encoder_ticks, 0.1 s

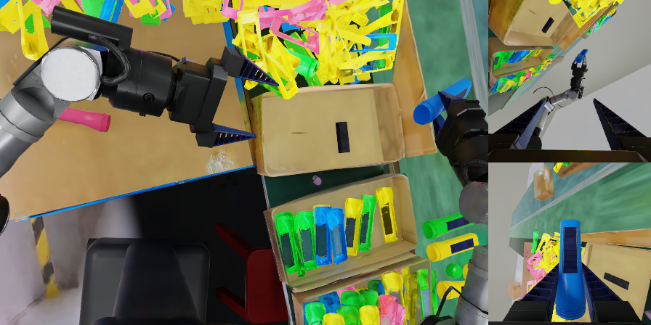R joints -5 -75 -17 -93 -66 54 -12, 481 -563 235, 73 -20 -65, -68 -30 -67, 42. L joints -57 28 -30 -79 117 57 14, 407 -147 299, -4 -99 -17, 79 -13 60, 97. Camera 297 27 853, 4 -26 -96, 7 -96 27
1990,1191,1853,994,1294,2664,1908,42,1402,2361,1704,1145,3375,2694,2202,97

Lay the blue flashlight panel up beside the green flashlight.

2004,1229,1845,1134,1425,2702,1780,26,1402,2361,1704,1145,3375,2694,2202,98
